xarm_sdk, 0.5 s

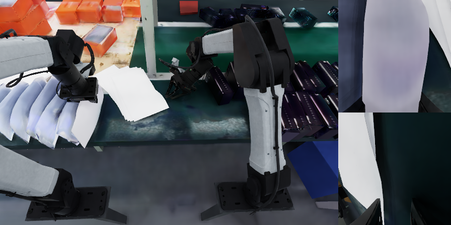R 367 -36 23, -24 68 -69, 28 -64 -72, 30. L 305 246 77, 22 2 -98, 5 -100 -1, 37. Camera -83 -3 549, 57 -4 -82, -4 -100 2
right.set_servo_cartesian([366.5, -36.4, 22.5, -134.0, -2.1, 21.8])
right.set_gripper_position(264)
left.set_servo_cartesian([305.2, 246.0, 77.1, -179.7, -12.7, 2.7])
left.set_gripper_position(316)

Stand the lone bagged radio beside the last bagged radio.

right.set_servo_cartesian([359.8, -28.4, 22.3, -134.7, 0.6, 23.1])
right.set_gripper_position(261)
left.set_servo_cartesian([305.4, 245.9, 78.1, -179.6, -12.7, 2.6])
left.set_gripper_position(434)
